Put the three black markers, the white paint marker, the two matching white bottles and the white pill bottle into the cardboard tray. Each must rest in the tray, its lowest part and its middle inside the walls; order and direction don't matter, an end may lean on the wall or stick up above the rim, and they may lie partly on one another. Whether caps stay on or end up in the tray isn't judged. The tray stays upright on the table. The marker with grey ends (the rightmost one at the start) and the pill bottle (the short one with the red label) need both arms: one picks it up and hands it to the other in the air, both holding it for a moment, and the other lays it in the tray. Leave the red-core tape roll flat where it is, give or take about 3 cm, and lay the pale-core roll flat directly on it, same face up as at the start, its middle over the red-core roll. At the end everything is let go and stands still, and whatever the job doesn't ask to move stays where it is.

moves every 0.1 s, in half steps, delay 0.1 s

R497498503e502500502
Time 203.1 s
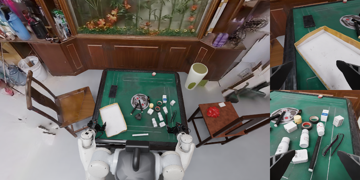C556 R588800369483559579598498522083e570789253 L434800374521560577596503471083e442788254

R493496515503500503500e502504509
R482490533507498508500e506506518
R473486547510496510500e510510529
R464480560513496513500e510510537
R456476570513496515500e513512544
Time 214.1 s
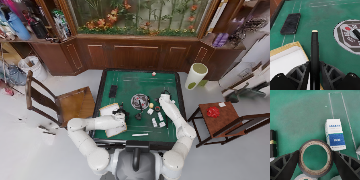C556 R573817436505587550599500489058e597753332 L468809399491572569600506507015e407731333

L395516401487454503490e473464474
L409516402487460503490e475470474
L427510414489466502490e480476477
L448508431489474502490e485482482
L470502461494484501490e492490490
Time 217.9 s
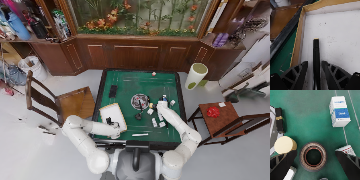C556 R567814419506587549599500488075e607753323 L448818377468579553592511538026e408720335

R520426464502498500460 L542426524502502498509e523448515
R526430455502498500460 L553434530502502498509e541446527
R515460470500500498464 L532460521502500500505
R502484492502500498483 L510484510
R494500499500498500494
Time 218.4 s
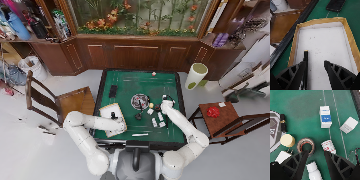C556 R571801412506586550599500488027e614748318 L456806381469578554592511538035e412711337

hold
hold
hold
hold
R519514471492496500500e516490483
R561540407471490502500e545468446
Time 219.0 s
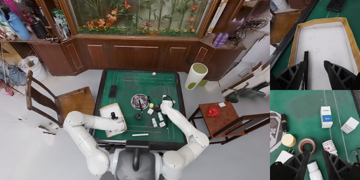C556 R572802410505588548600500490027e616746315 L456805381469578554592511538035e413711337

R594552351454488502500e562448415
R578538368463492502500e547454426
R534514438484496500500e520478464
R503502484
hold
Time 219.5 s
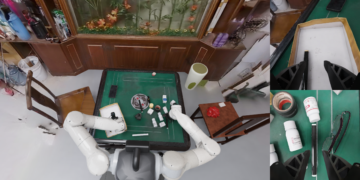C556 R586810387501597526600500496027e623739304 L456805381469578554592511538035e413711337

hold
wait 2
L504500509502502500500e502502502
L516500530504506501500e512506511
L534500559505510503500e529514527
L557496584509512504500e547522539
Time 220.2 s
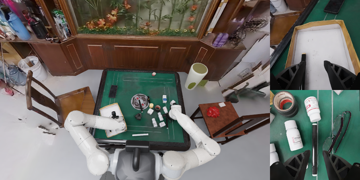C556 R585810387501597526600500497027e623739304 L459805387470577557593511535035e417713340

L580496600511514505500e561534546
L600498604512514503500e573544549
L617500600510514500500e582552545
L630504590507512497500e588560538
L635508575504510493500e592566530
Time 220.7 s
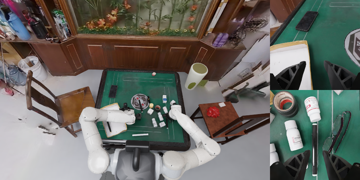C556 R585810387501597526600500497027e623739304 L487804412477571567597509523035e435724350

L633514556500506490500e592568520
L625522538494504490500e592568510
L610528522490502490500e586566500
L588532511490498490500e575558494
L569534501490496492500e564548489
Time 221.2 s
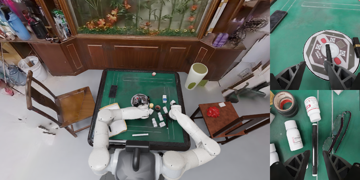C556 R585810387501597526600500497027e623739304 L518809421486575564598501519035e456738354

L550528495491498496500e547536490
L526518495492498498500e528522492
L506510499e509508498
L500504502
hold
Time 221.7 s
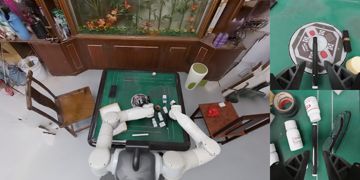C556 R585810387501597526600500497027e623739304 L525812420487579560598500521035e465745352

hold
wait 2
L495528511
L492552525
L487566530
L487564532
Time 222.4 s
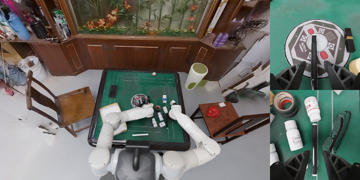C556 R585810387501597526600500497027e623739304 L525821424488579560598500520035e467747351

L488556528
L487546524
L493526513502500500465
L493510505502500500465
L498500502500500500479
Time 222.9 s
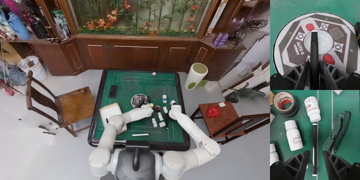C556 R585810387501597526600500497027e623739304 L523830428488579560598500520016e471751349

L498500502500500500485
L498500502500500500485
L498500500500500500485
L498468500
L500434500
L505410503
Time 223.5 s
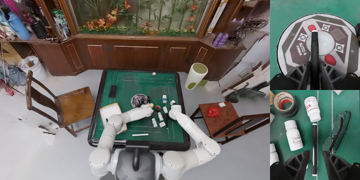C556 R585810387501597526600500497026e623739304 L522824429487579560598500521016e469749350

L506412501
L504446501
L504480501
L500500498
hold
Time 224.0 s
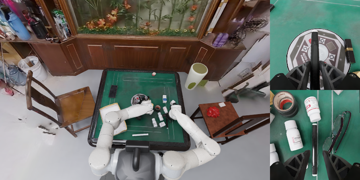C556 R585810387501597526600500497026e623739304 L523813429488579560598500520016e465743352

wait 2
L496498499e496498501
L481494502503500503490e483494502
L461490508507500504490e466490505
L443488508511498506490e449484507
L426486502511498506490e435478506
L414486491511500506490e420474503
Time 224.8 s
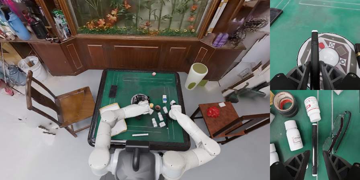C556 R585810387501597526600500497026e623739304 L511811430484575564598502521016e455740353

L398490480510498508490e409470496
L393496464508498508490e406468490
L388500449505498505490e402464480
L388504432502496502490e400464472
L394508415498494500490e404466462
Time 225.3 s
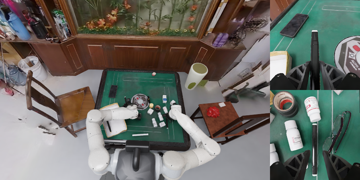C556 R585810387501597526600500497026e623739304 L482810420477570568596506526016e432733349

L401510400494494499490e407468455
L413508393493492496490e415472450
L428508390493492492490e424476446
L444506393492492490490e434480447
L460504401492492490490e445484451
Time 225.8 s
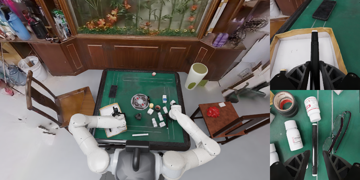C556 R585810387501597526600500497026e623739304 L459813393475575561594504534016e411726338

L473500418494492490490e460490458
L483500437495494493490e470494469
L494498464497498495490e483496482
L499498487e493498492
hold
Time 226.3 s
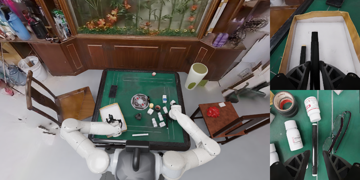C556 R585810387501597526600500497026e623739304 L455813380476579557593500538016e404725330

hold
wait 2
L502526500
L502552500
L498562498
L496558499
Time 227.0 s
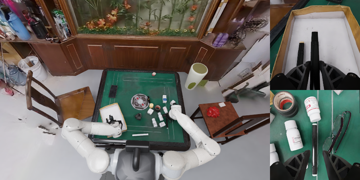C556 R585810387501597526600500497026e623739304 L455821380477579557593500537016e406727332

L498550500
L498540500e518510518
L500522502500498500514e513500513
L497506503500498500512
L499498504502500500510
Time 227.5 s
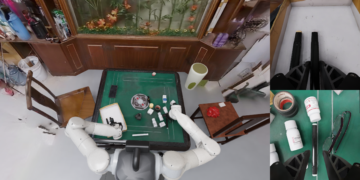C556 R585810387501597526600500497026e623739304 L455829379477579556593500538026e409730335

hold
hold
hold
L500464500
L502430500
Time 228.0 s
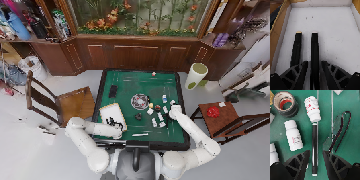C556 R585810387501597526600500497026e623739304 L454826380476579557592501538026e408728335

L517416496
L529418488
L545428481500502498507
L554436477500502498507e538448533
L538464484500500498505e533458528
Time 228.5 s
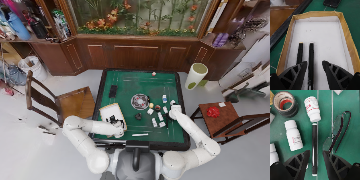C556 R585810387501597526600500497026e623739304 L463807376477579556592500538033e408721334

L511486498
hold
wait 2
L505498503500504500500e502498500
L525494516504518501500e505496503
L554486532510534500500e510494508
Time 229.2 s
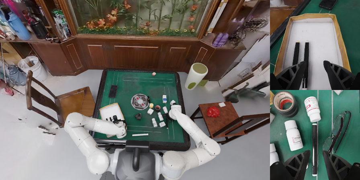C556 R585810387501597526600500497026e623739304 L466805377480578559594499533034e412716338

L581480540513550499500e514492511
L606476538515562499500e518488512
L623476525514572501500e521484515
L635480503511582505500e525482516
L633484480508586508500e526480514
